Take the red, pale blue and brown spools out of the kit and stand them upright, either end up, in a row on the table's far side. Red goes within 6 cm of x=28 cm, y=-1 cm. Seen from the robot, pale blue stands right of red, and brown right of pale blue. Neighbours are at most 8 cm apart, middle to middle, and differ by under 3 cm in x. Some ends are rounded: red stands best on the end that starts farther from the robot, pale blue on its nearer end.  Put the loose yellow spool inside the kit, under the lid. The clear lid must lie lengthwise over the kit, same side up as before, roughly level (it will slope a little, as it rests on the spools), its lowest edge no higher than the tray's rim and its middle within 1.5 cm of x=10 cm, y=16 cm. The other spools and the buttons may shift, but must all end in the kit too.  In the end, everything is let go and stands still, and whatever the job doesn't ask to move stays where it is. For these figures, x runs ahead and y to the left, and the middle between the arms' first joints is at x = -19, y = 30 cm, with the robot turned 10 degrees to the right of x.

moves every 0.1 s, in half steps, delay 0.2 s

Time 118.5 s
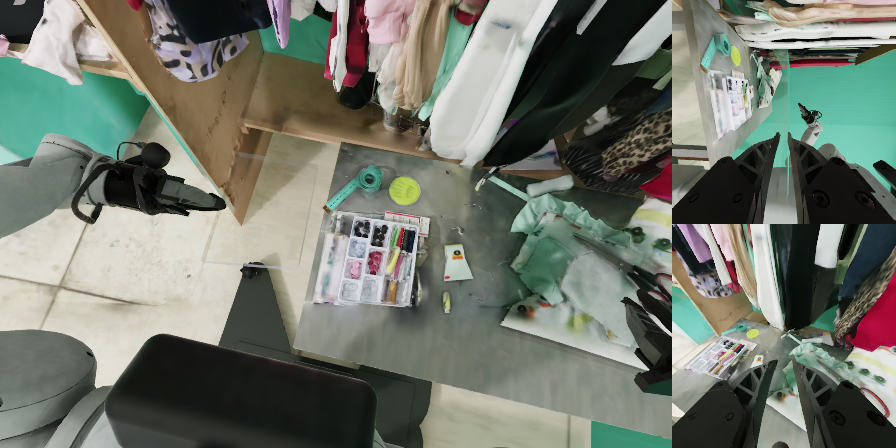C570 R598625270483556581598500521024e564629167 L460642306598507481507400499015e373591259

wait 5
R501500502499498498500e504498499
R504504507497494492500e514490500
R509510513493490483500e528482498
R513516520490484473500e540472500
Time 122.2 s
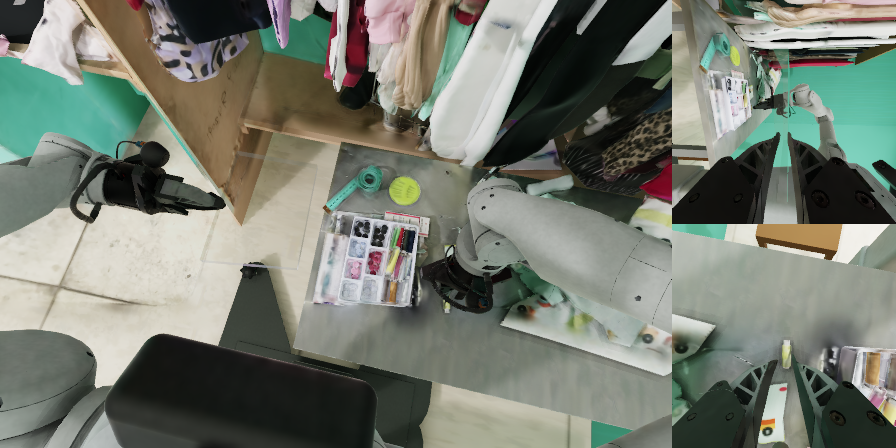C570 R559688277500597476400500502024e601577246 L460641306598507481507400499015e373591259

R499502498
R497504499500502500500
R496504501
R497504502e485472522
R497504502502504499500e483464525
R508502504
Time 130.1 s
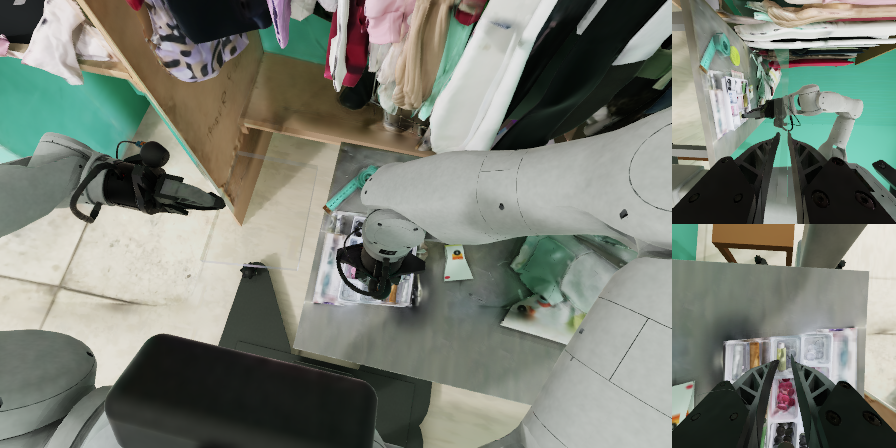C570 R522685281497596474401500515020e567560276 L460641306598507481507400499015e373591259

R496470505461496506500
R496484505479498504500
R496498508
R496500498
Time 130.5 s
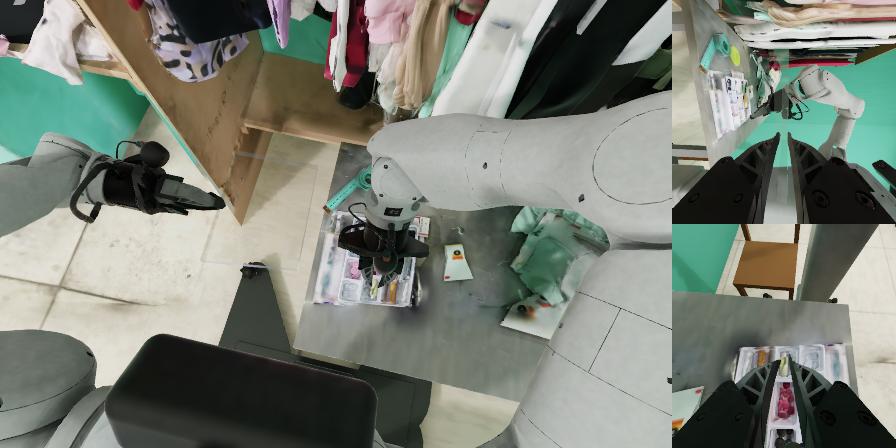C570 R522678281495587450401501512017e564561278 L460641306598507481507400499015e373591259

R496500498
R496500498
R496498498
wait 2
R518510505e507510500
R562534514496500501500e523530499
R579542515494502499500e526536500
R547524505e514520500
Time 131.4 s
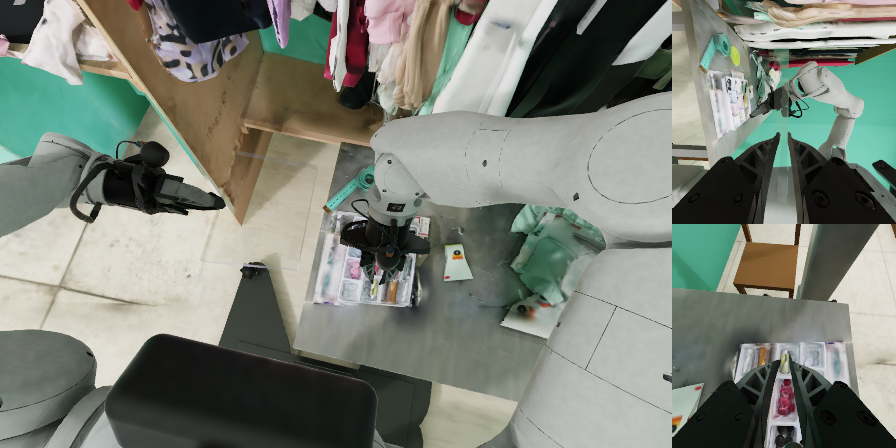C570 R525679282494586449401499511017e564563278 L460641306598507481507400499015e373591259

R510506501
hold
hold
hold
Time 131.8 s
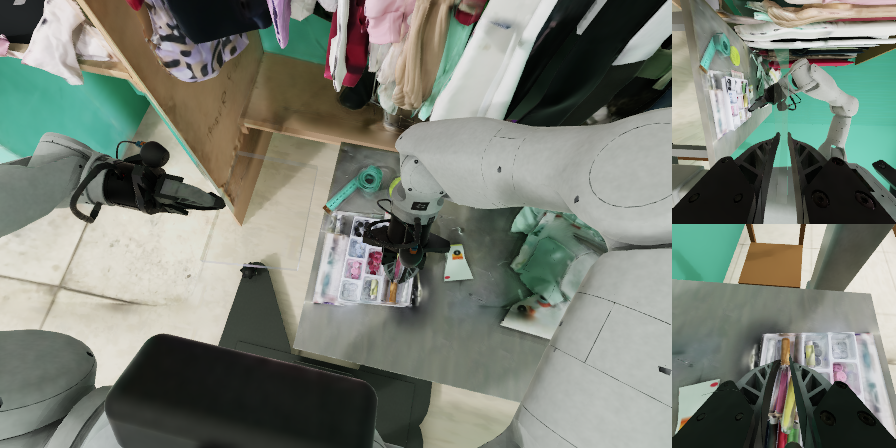C570 R532684283494585448401500512017e567567278 L460641306598507481507400499015e373591259

R498502501
R494502502
R494512494
R494522487
R497524485
R497518488
R497512492
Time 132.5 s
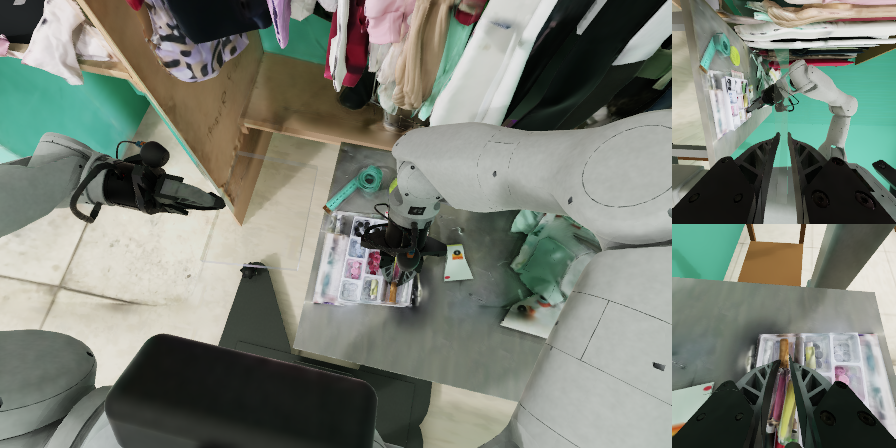C570 R532686282494585448401500511017e567568279 L460641306598507481507400499015e373591259

R497508495e487496506
R496504498e484492505
R497500499500500500495
R497500499500500500495
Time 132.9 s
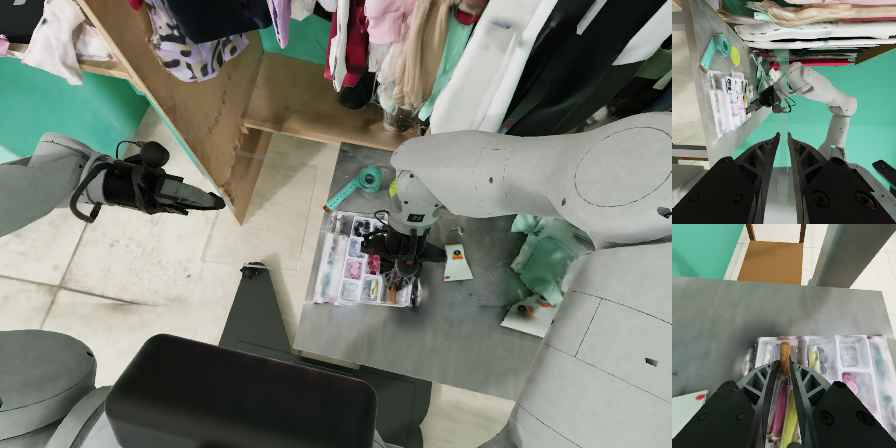C570 R532689280494585447401500512016e566569279 L460641306598507481507400499015e373591259

R497500499500500500495
R496500501500500500495
R496500501501502502495
R497500499501502502495
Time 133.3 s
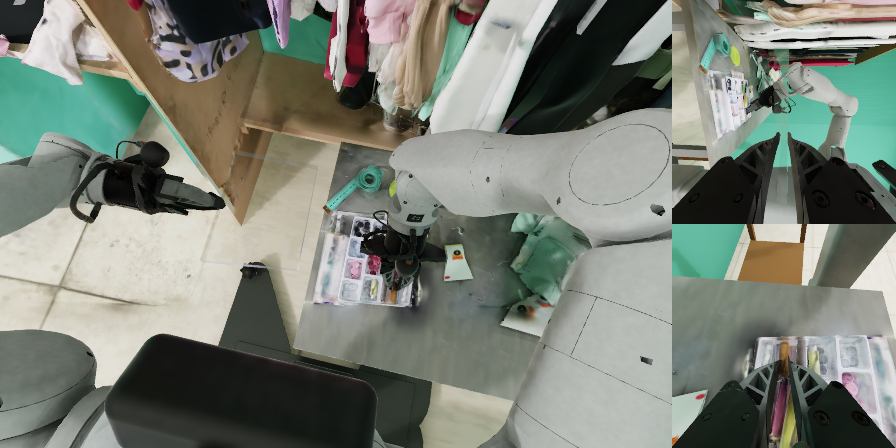C570 R532689280495585447401501511012e565569279 L460641306598507481507400499015e373591259

R497500499500502500507
hold
R497488499484500501500
R498476497467500505500
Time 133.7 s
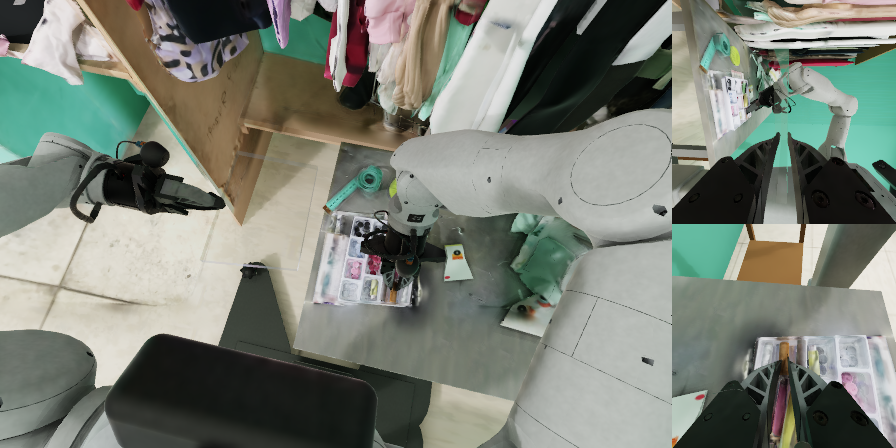C570 R532689280494585447401500512011e565569279 L460641306598507481507400499015e373591259

R502482492478500503500
R502490484
R501466487518500498500
R501444497533500495500
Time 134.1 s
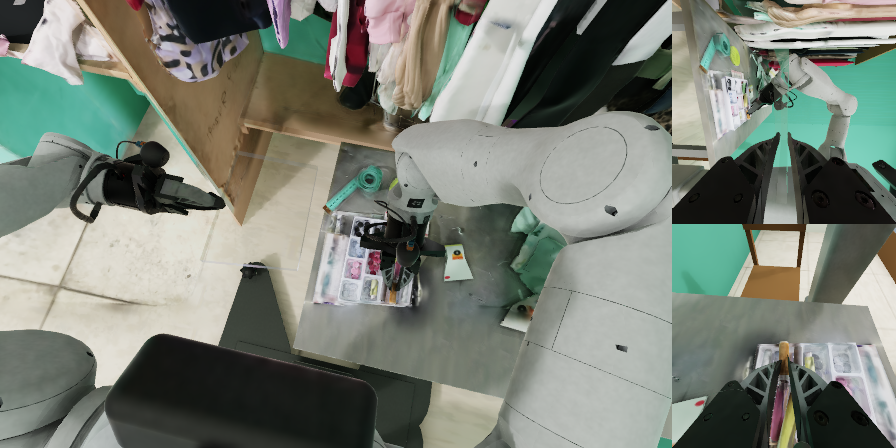C570 R531685279492576436401500512012e563571280 L460641306598507481507400499015e373591259

R506430513538500496500
R520434523539502494500
R526434528541504492500
R526434528541504492500
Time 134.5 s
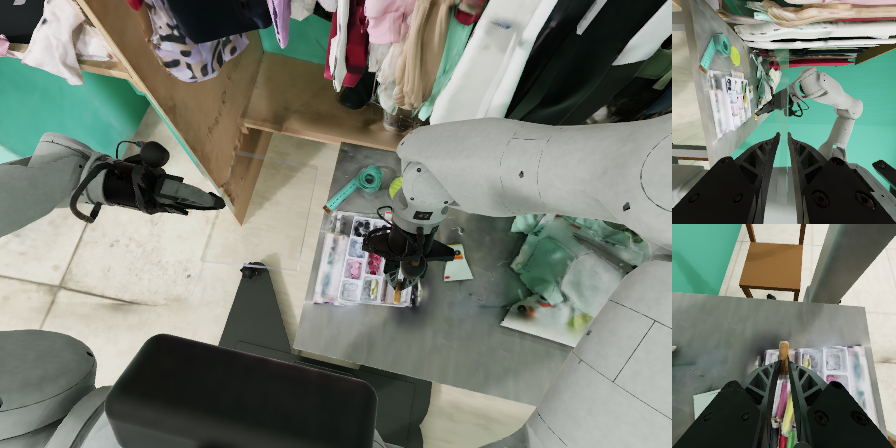C570 R532675279495588454401501513012e570557272 L460641306598507481507400499015e373591259

R526434528539504491500
R526436528539504491500
R515462516523502495500
R507486503506502498500
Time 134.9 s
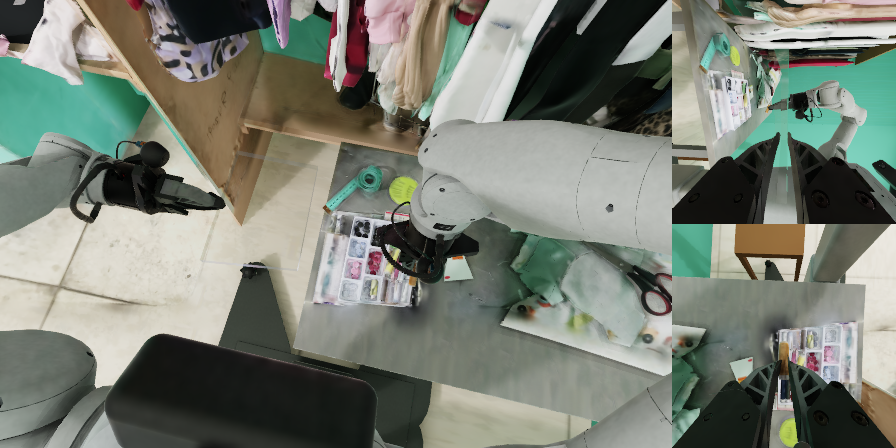C570 R538663285499598481401503516012e577543259 L460641306598507481507400499015e373591259

hold
hold
R504502507503502498500e502502499
R516514521509504496500e507508503
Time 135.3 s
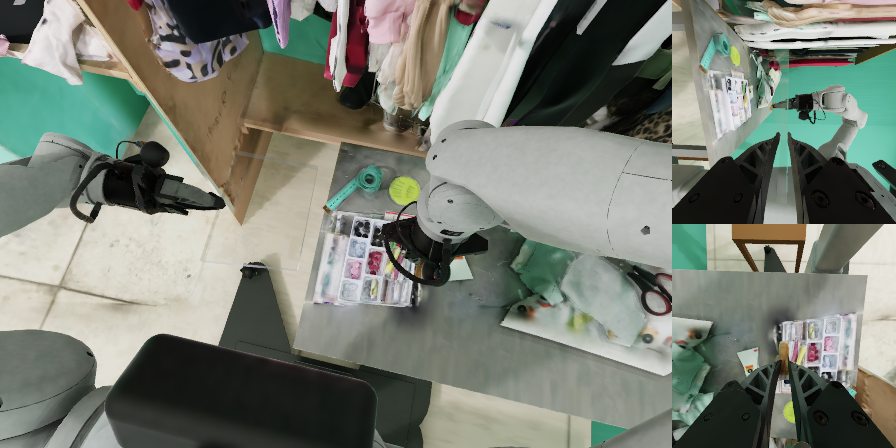C570 R539659286501599487401503517012e579540254 L460641306598507481507400499015e373591259

R531530540517506493500e510518508
R545544554522510490500e514528514
R560554569527514487500e518538517
R571560578532514486500e521546517
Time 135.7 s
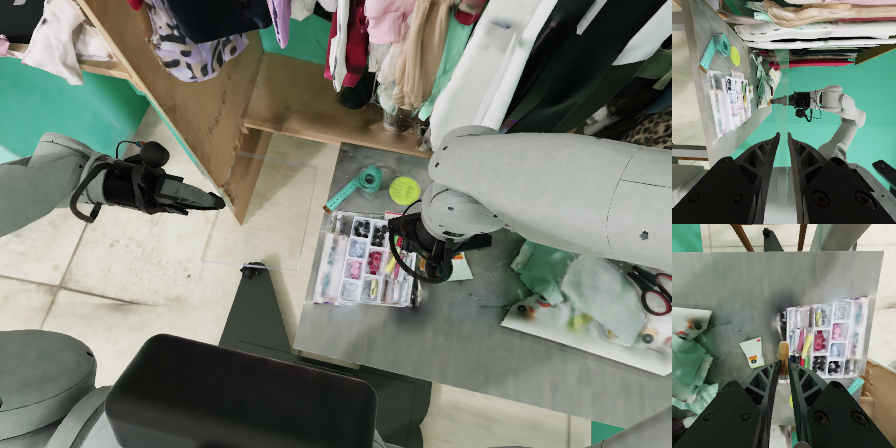C570 R543663293505600496402505520011e580542255 L460641306598507481507400499015e373591259

R577562581537514487500e523550516
R583560582541512485500e524554515
R584556574541510485500e523558513
R580550567542506487500e524560511
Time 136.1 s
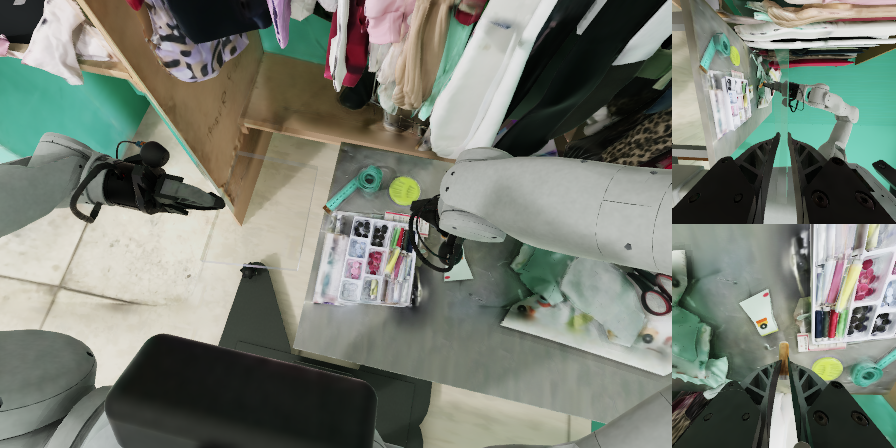C570 R558674310515596522405508531011e584551258 L460641306598507481507400499015e373591259

R575544559543502489500e523560506
R564536546541500490500e521558503
R554530534538498492500e517556501
R540522524534496494500e516550499
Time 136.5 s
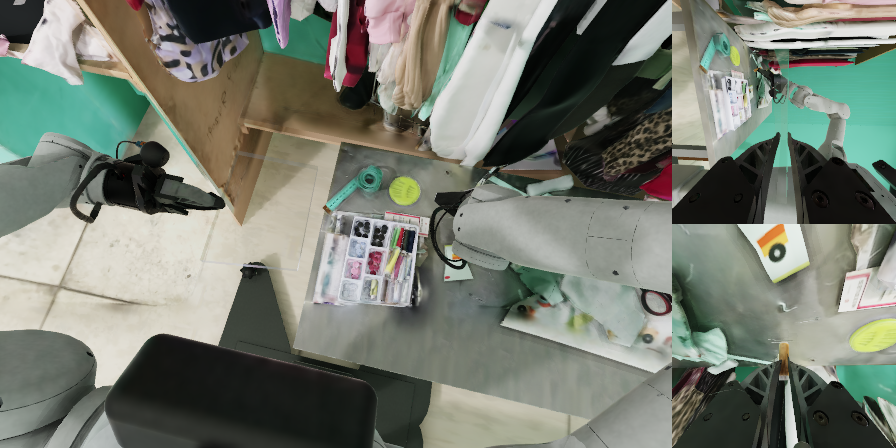C570 R574682326525582552407506535011e589562260 L460641306598507481507400499015e373591259

R530518513528494496500e514544496
R520514506522494497500e511536495
R516510502518496498500e508526497
R509506499511496498500e503516498
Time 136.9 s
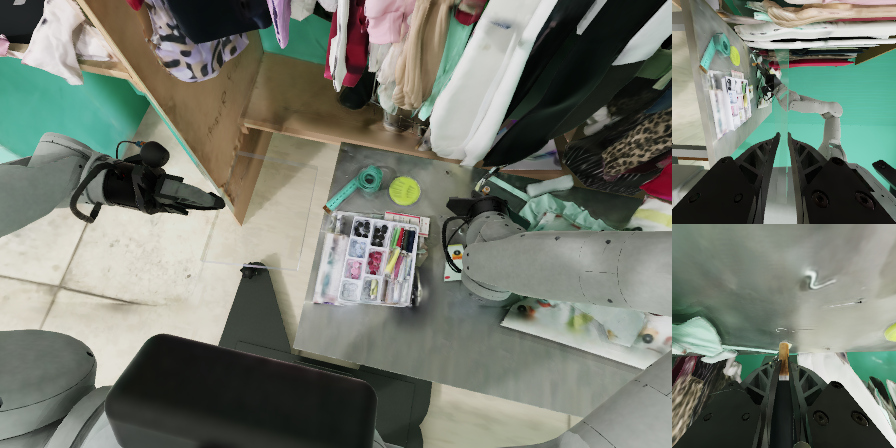C570 R580686332525566571405501532011e592572260 L460641306598507481507400499015e373591259

R506504498e503506498
R504500499
hold
hold
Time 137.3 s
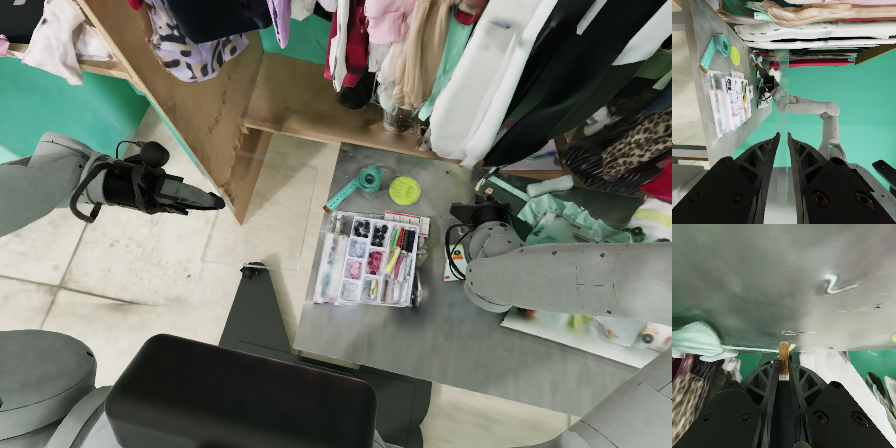C570 R582687332524561576405500530011e593575259 L460641306598507481507400499015e373591259

hold
R501502502
R500506500
R500506500
R498506501
R498504504
R497504502
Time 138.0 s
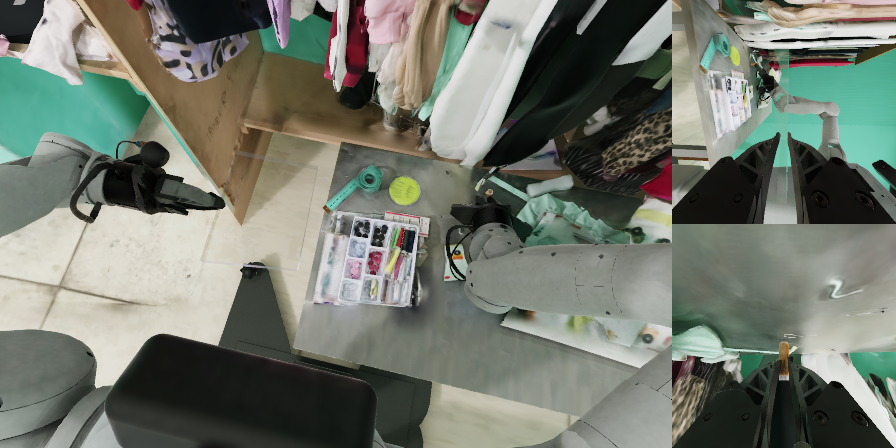C570 R582688331524561576405500530011e593576259 L460641306598507481507400499015e373591259

R498504501
R498506501e489498512
R498506504e489498512
R500500500
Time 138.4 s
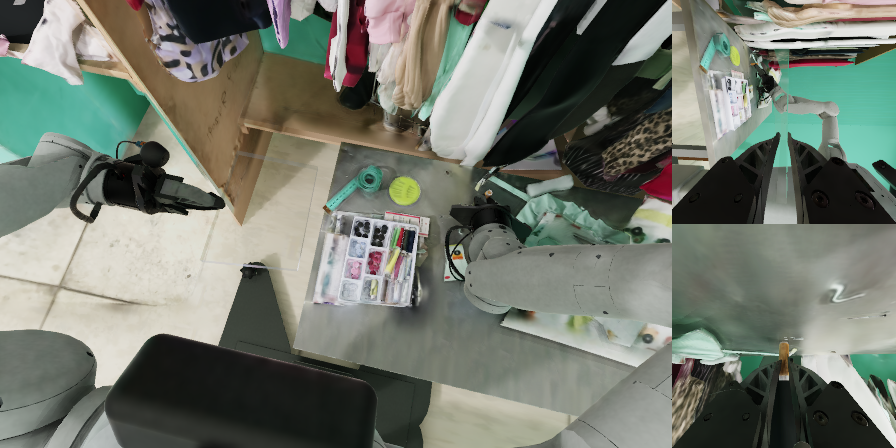C570 R582688331524560576405500530011e592576260 L460641306598507481507400499015e373591259

R500500500
hold
hold
hold
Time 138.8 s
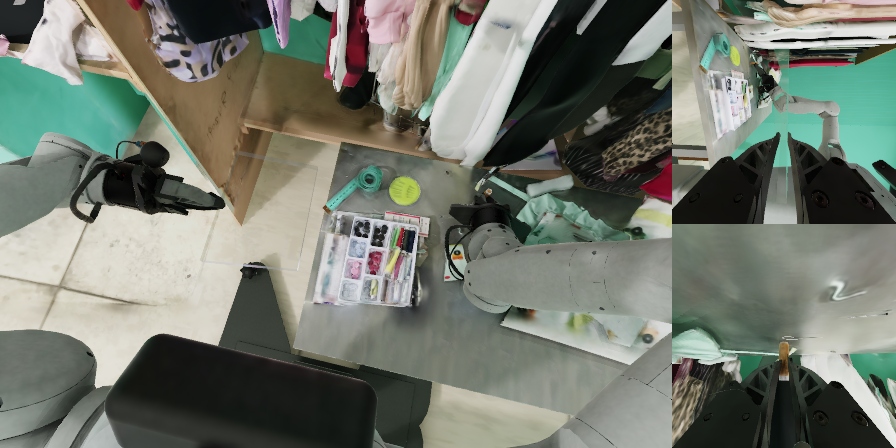C570 R582688332524560576405500530011e591576261 L460641306598507481507400499015e373591259

R498500501500500500514
R498500501500500500511
R500500500500500500507
hold
hold
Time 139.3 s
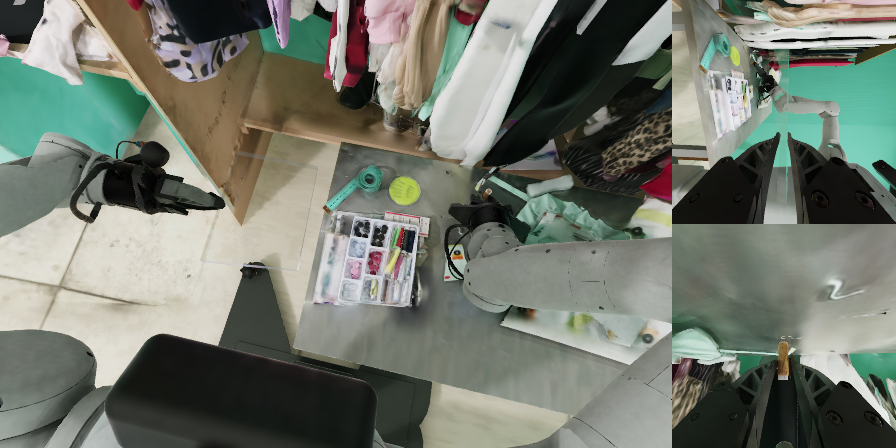C570 R582688332524560576405500530022e591576261 L460641306598507481507400499015e373591259

hold
R501498497
R499496496
R493482483
R490470473
R470454462487500506495
R450442454471498510495
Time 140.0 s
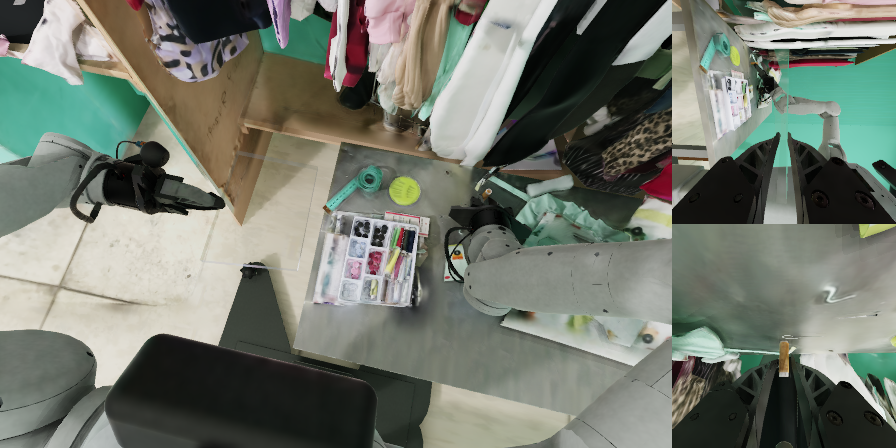C570 R581687330524561576405500530022e592573260 L460641306598507481507400499015e373591259

R438430457464496511494
R438428457466498513495
R439428459467498512500
R439428459467496512500
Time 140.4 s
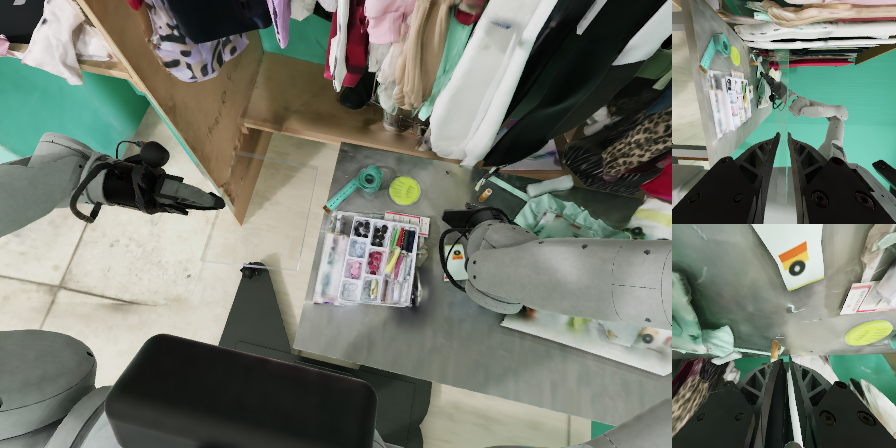C570 R572677319519578559404501529016e593559253 L460641306598507481507400499015e373591259

R463454481483498507500
R488478503
hold
hold
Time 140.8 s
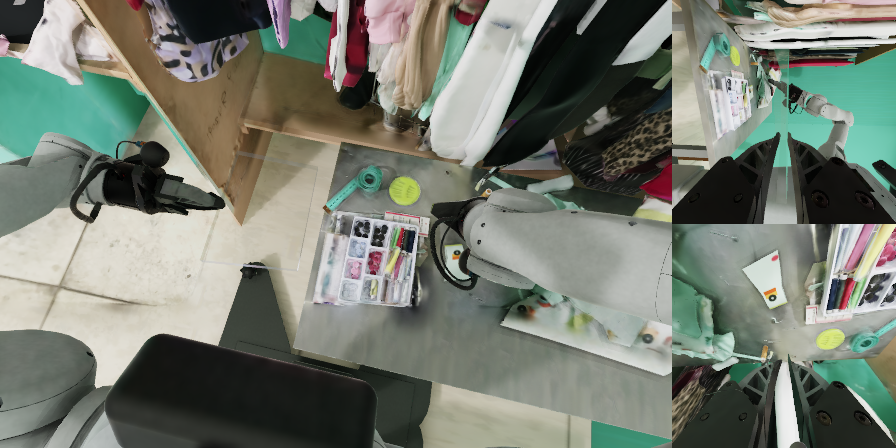C570 R563667312513588545404500528014e592549245 L460641306598507481507400499015e373591259

hold
R485514488494500502500e496504512
R453546457474500505500e488520539
R410580418450498511500e477540570
R376586395442496517500e470558582
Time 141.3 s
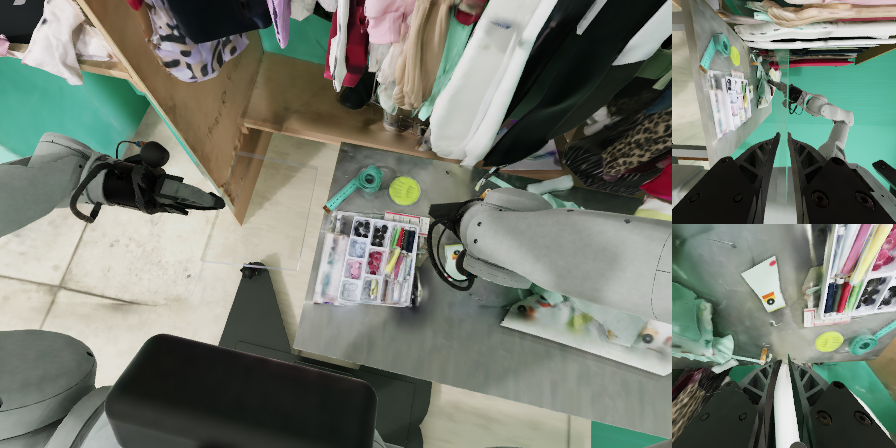C570 R561669310513591540404501529014e591550248 L460641306598507481507400499015e373591259

R372570393446494519500e470562575
R404542420462494515500e477548549
R459516470486498507500e490522521
R492504496
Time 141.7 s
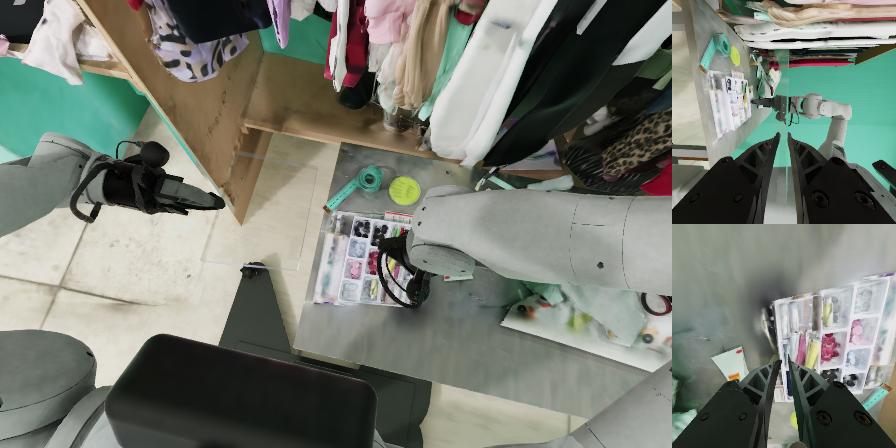C570 R538683290502600504403501526014e586559261 L460641306598507481507400499015e373591259

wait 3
R500504500
R500506500
R503508501
R501506502
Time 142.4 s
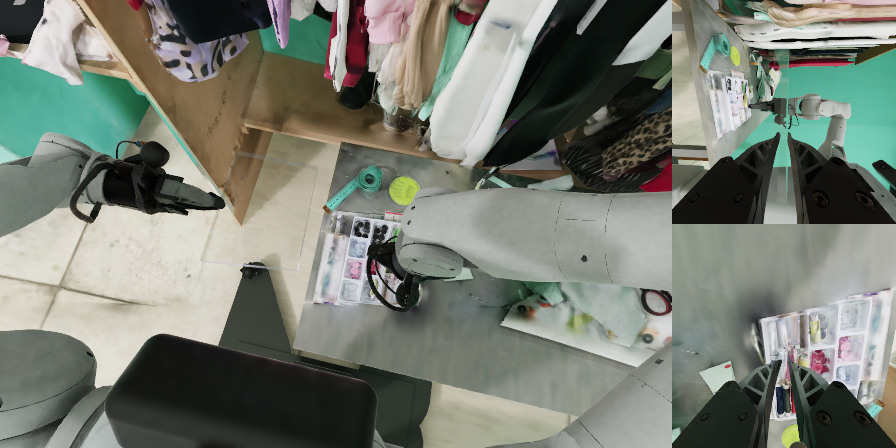C570 R535684287500600500403500526014e585561263 L460641306598507481507400499015e373591259

R501506502
R500506500
R500506500
R500508500e489496509
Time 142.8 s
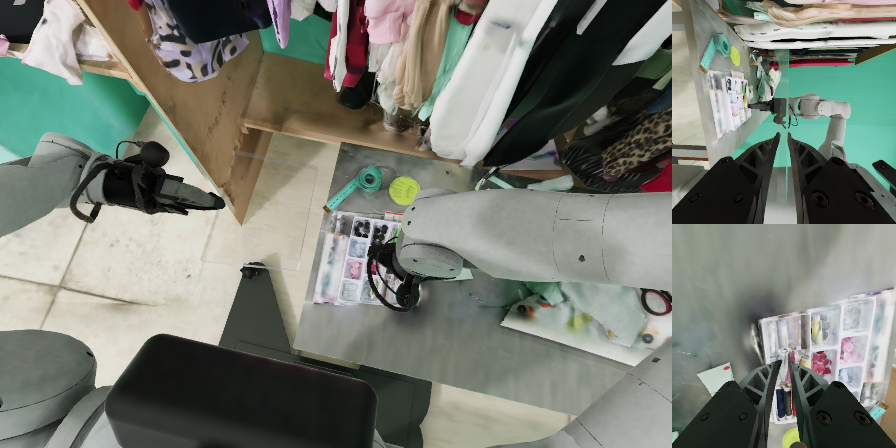C570 R535685287500600500403500526014e585562264 L460641306598507481507400499015e373591259

R500500500
R500500500
R502498499
hold
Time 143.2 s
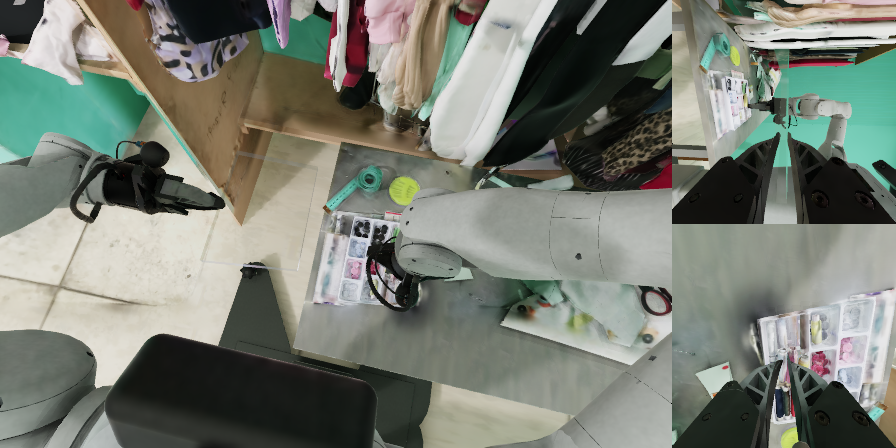C570 R535686288500600500403500525012e584561264 L460641306598507481507400499015e373591259

R500498500
R497502502
R498504501
R503506501
R504506499
R506504498
R508504497
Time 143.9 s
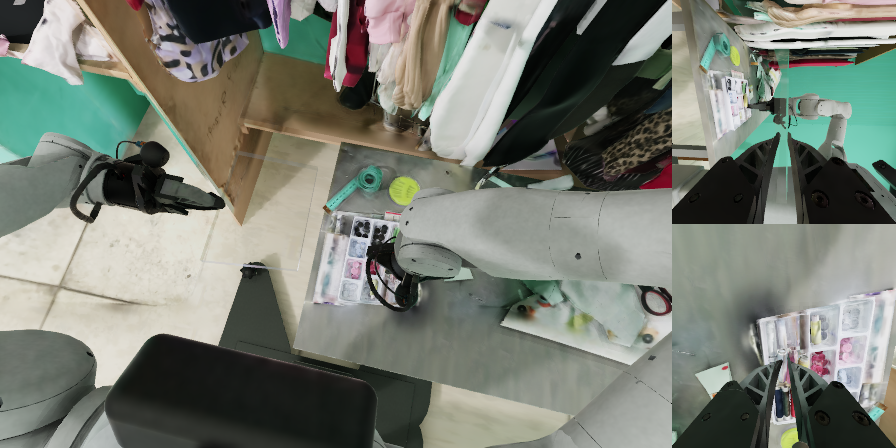C570 R535686288499600500403499525013e584561264 L460641306598507481507400499015e373591259

R509502496
R509502496
R503500501
R498500501
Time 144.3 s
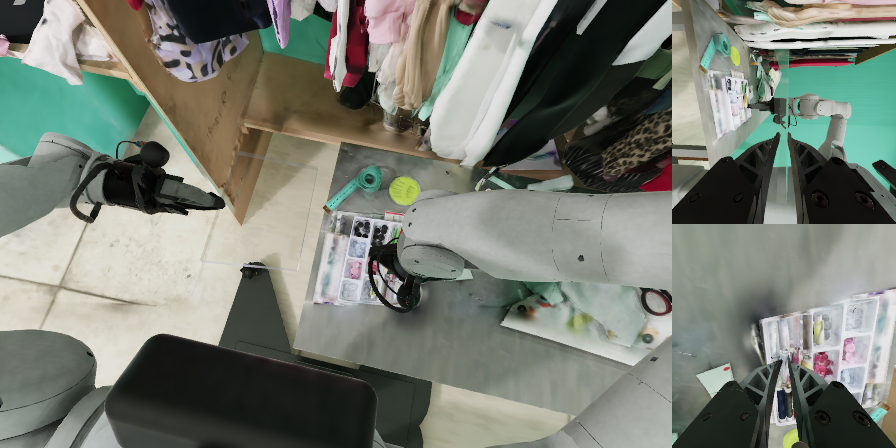C570 R536686287499600500403499526013e585562264 L460641306598507481507400499015e373591259

R497504502
R497506502e488496510
R498506504e488496508
R502504503
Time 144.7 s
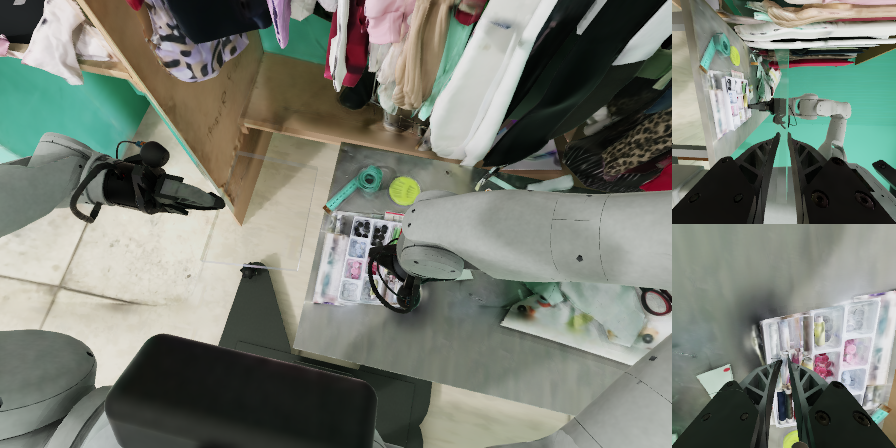C570 R535687287499600500403499525013e584562264 L460641306598507481507400499015e373591259

R502504503
R499506503
R500500500
R500500500
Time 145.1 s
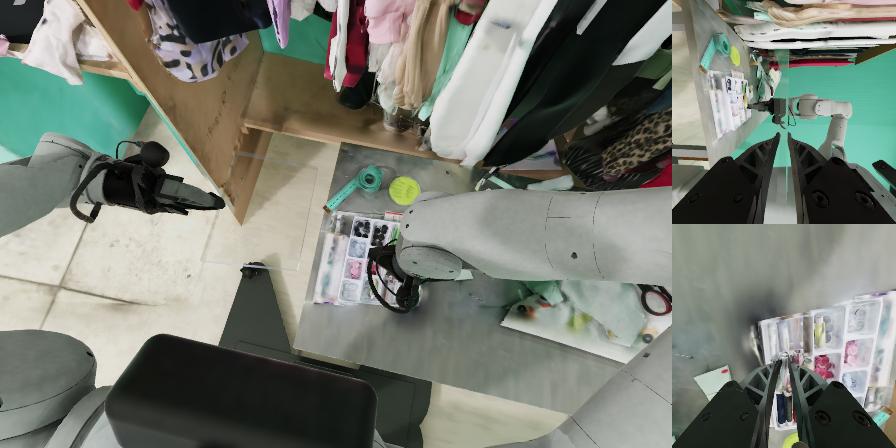C570 R535687287500600500403500526013e583561265 L460641306598507481507400499015e373591259

hold
hold
hold
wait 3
R499500503
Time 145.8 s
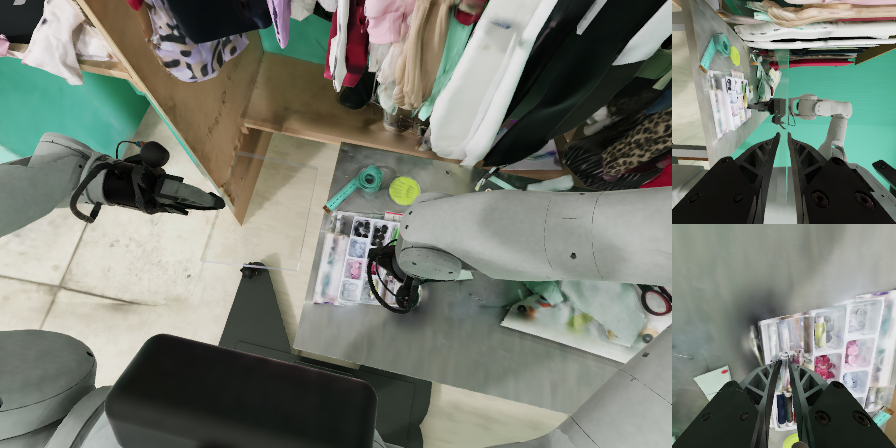C570 R535687287500600500403500526013e583561265 L460641306598507481507400499015e373591259

R498500504
R498500504499500498495
R499500503499500498495
R501500502500500500495
R501500502500500500495
R501500502500500500495
R501492502500500500507
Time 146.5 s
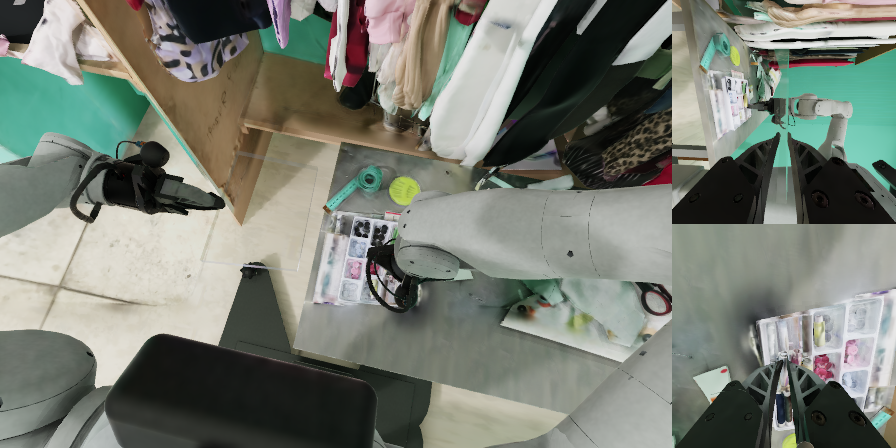C570 R535688287500600500403500526010e583561266 L460641306598507481507400499015e373591259

R501484502
R498460501
R497444499
R511436495491510508500
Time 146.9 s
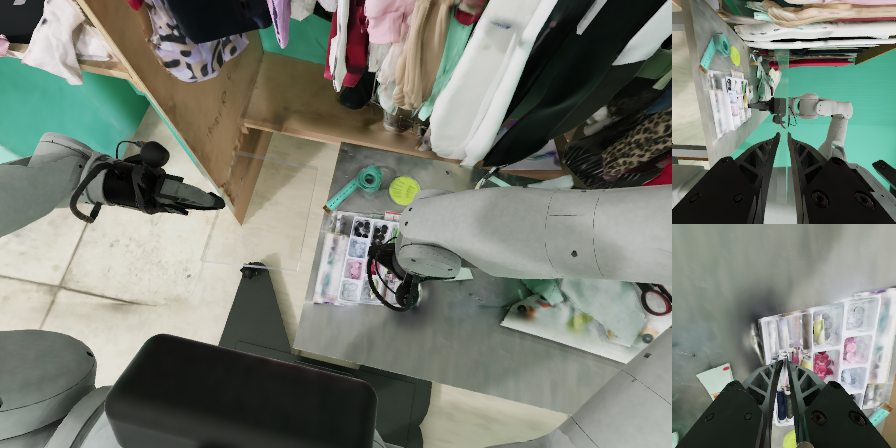C570 R535685287500600500403500526010e584560264 L460641306598507481507400499015e373591259

R524436486479522516500
R522460497488516510500
R509486506
hold
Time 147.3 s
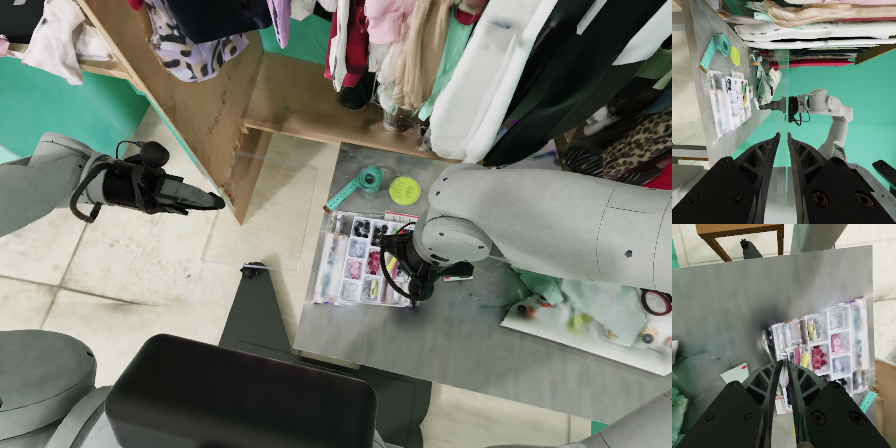C570 R538674285494599491406497534010e588555256 L460641306598507481507400499015e373591259

hold
R506502494496504501500e502502499
R517512482482516505500e509514499
R531522470464530511500e518532498
R541528464454542518500e524546496
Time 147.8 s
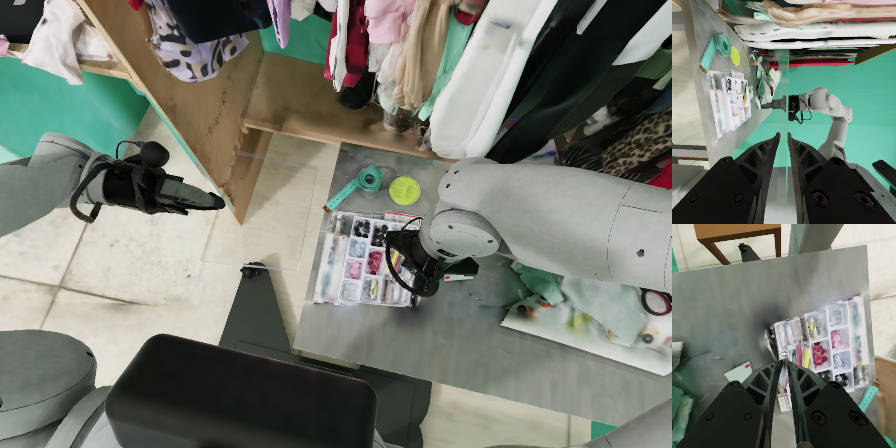C570 R539673285492599488408497538010e590555255 L460641306598507481507400499014e373591259

R543528467452550525500e526552492
R544524476455552530500e527554490
R544520487463550531500e524554486
R544516495474546526500e521546484
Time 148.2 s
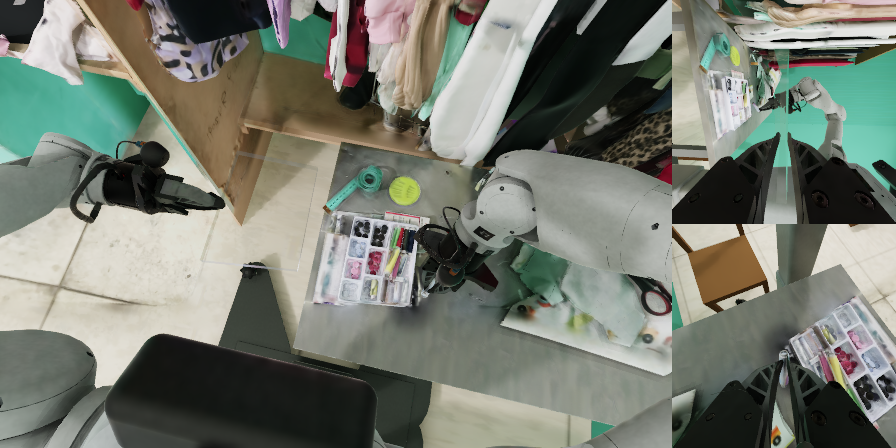C570 R545677278469588463423500564010e594563253 L460641306598507481507400499014e373591259

R540514500483536521500e517536486
R529510500492520513500e509524492
R513506501498508504500e503510498
hold
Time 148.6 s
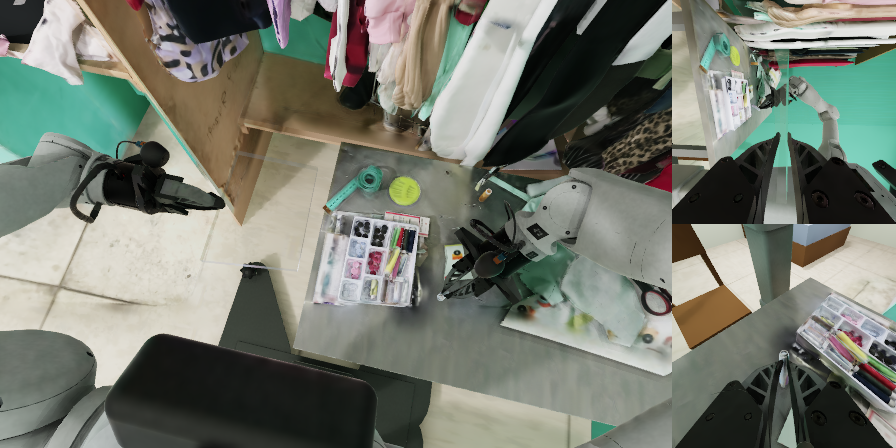C570 R553680277443573462445500583010e598571251 L460641306598507481507400499014e373591259

hold
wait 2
R500506500
R500514500
R491518494
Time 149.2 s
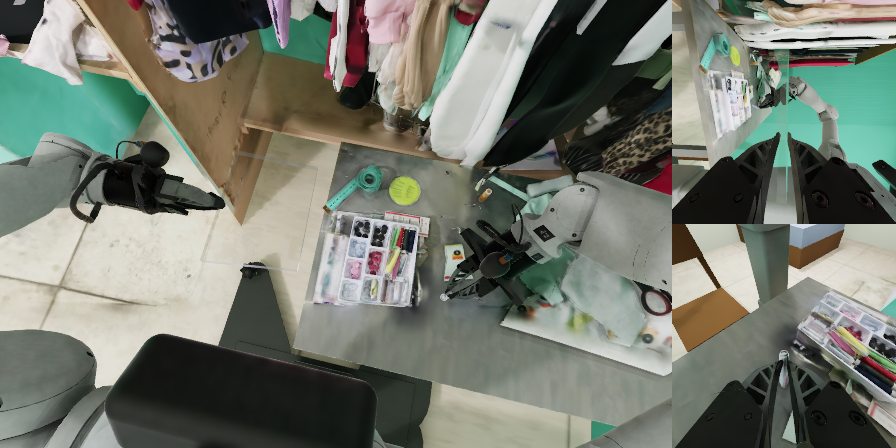C570 R554680277441572463447500584010e598573251 L460641306598507481507400499014e373591259

R483518489
R485514488
R488516489
R485522488
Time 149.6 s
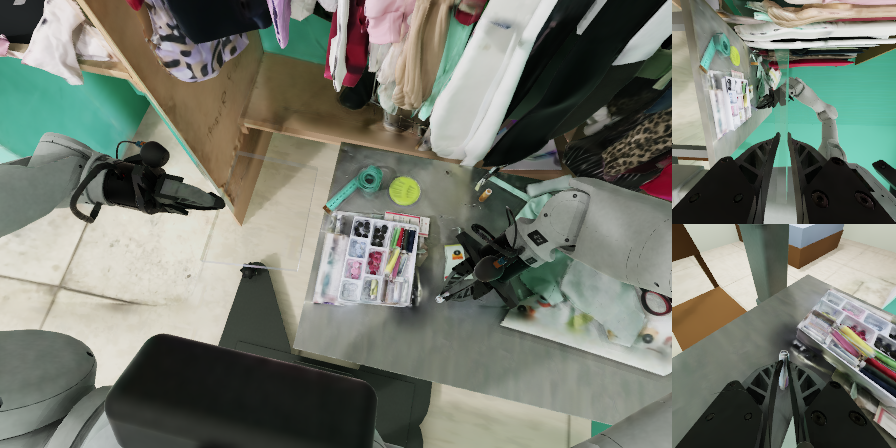C570 R552683276441572463447499585010e598574251 L460641306598507481507400499014e373591259

R489516491
R490518492
R488524493e489506519
R493518493e489502519
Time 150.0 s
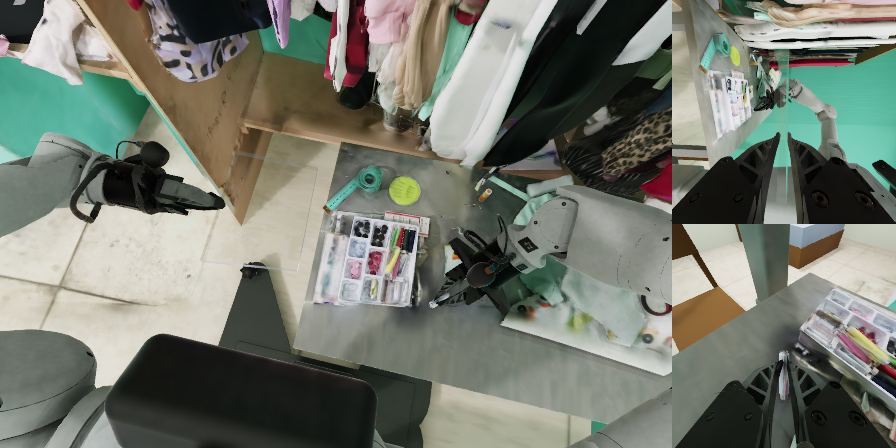C570 R550686275441572463447499584010e598576252 L460641306598507481507400499014e373591259

R499518491
R497524495
R497520495
R498512497
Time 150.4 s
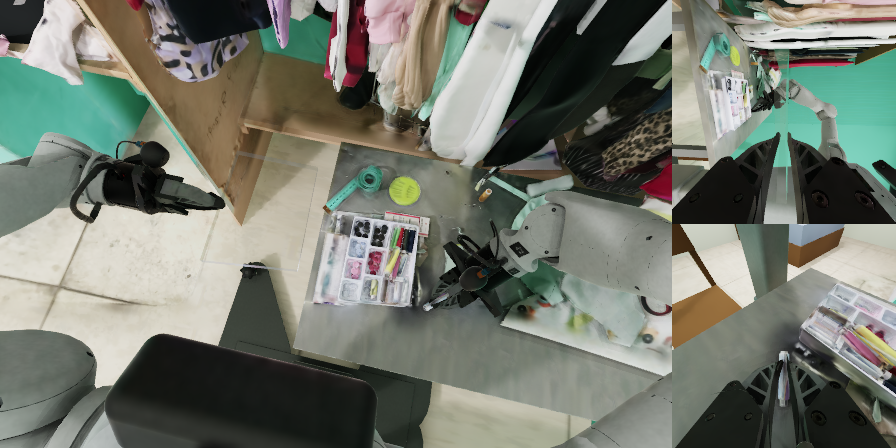C570 R548690274441572463447500585010e596577255 L460641306598507481507400499014e373591259

R499510498e488500515
R500506500e488498515
R503502498
hold
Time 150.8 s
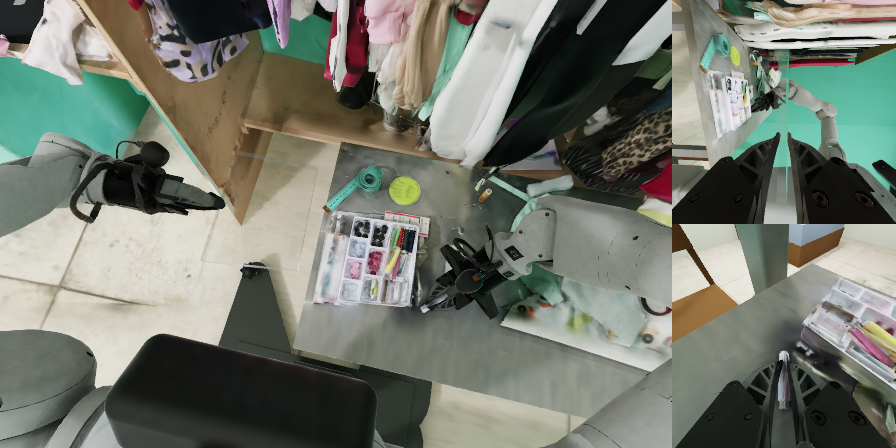C570 R547693273441572463447499585010e595578256 L460641306598507481507400499014e373591259

hold
R503488501
R503474501
R499448503512496490500
R502432503526490481500
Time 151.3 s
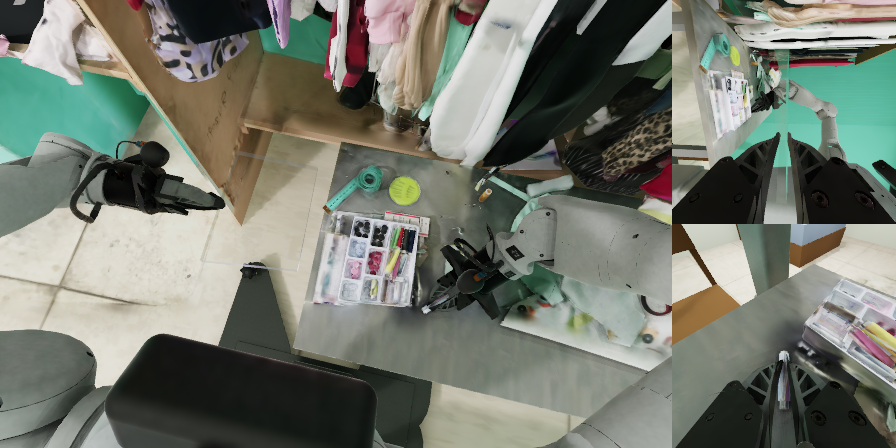C570 R548692273441572463446500584009e595576256 L460641306598507481507400499014e373591259

R494418506532486479500
R493418504532488479500
R495418503532486479500
R497420502531486477500
